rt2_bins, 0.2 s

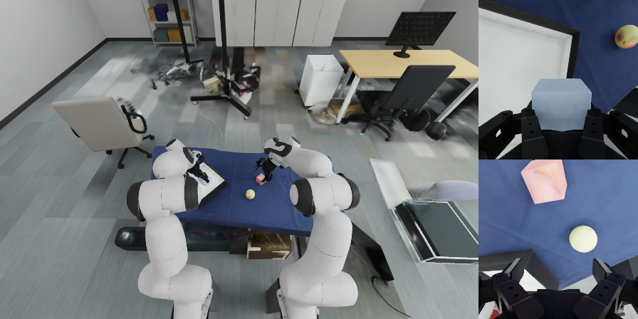R 602 -83 151, -14 56 -81, -89 -43 -14, 85. L 566 258 145, -10 -41 -91, -52 -76 40, 43. Camera -94 12 1149, 64 2 -77, 3 -100 -1

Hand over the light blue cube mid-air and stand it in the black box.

0 137 125 121 107 121 136 0 132 148 119 152 120 118 245
